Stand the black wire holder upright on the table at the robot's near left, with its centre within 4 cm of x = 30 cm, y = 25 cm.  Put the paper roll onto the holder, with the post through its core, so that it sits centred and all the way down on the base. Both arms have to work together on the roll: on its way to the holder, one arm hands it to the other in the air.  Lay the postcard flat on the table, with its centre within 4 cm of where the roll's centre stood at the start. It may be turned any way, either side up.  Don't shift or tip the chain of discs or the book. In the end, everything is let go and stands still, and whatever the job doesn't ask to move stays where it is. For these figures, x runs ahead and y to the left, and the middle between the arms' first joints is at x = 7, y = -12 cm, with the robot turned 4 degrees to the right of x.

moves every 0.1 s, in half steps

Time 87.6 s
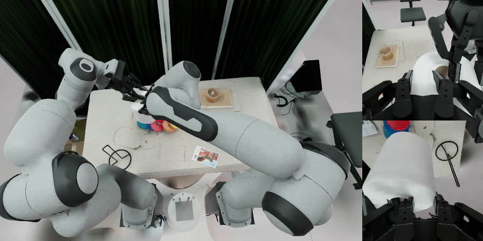C562 R458684363438579506491500400029e571614271 L460684380578563494493500400032e426617268

R496496498502498500515
R496496498502498500515
R500500500498502500508
R505502507
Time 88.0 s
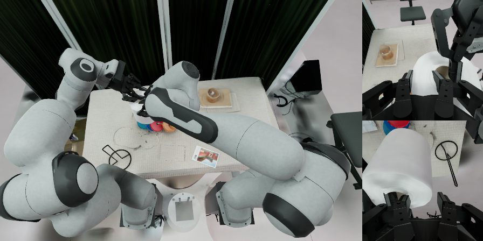C562 R457683361438578505494502400044e571614270 L460685380577563494492500400032e426617268

R505506509
R505508509496504500500
R505508509496504500500
R505508509496504500500
R505508509
R505508509
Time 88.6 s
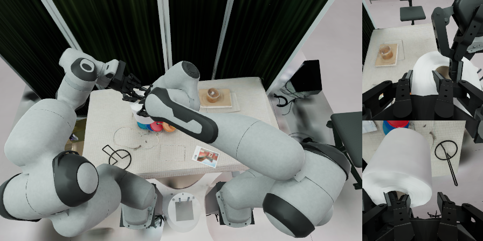C562 R457683361438578505493501400044e571614270 L460685380577563494492500400032e426617268

R511492507
R517476508 L498496500
R524460505 L498494500
R528448501 L498494500
